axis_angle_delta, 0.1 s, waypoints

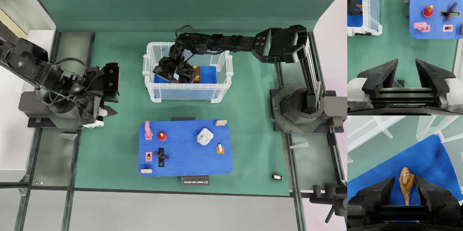R 95 39 48, -32 12 -94, 47 88 -6, 38. L -94 206 293, 4 -41 -91, -100 -7 -1, 31. Camera -302 24 873, 30 2 -95, 2 -100 -1

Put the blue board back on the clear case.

right position: 0.1 0.3 2.6; rotation: 0.72 -0.38 -0.58 1.6; gripper: 3.7
left position: -1.8 -1.4 -0.3; rotation: -0.24 0.35 -0.90 3.5; gripper: 3.2
